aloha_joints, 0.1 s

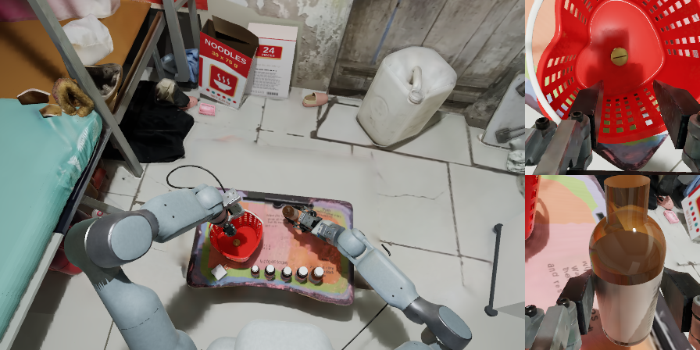R joints -22 40 -32 94 25 -8 -21, 571 -53 107, 53 70 -48, 84 -37 40, 48. L joints 102 69 -44 -106 -116 29 20, 450 164 183, 8 -16 -98, -78 -63 4, 39. Camera 57 42 1304, 49 2 -87, 8 -100 2
[1.783, 1.209, -0.762, -1.853, -2.032, 0.502, 0.341, 0.39, -0.379, 0.691, -0.564, 1.644, 0.441, -0.142, -0.358, 0.48]

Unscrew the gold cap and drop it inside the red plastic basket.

[1.698, 1.114, -0.661, -1.842, -1.939, 0.446, 0.494, 0.39, -0.379, 0.691, -0.564, 1.644, 0.441, -0.142, -0.358, 0.32]
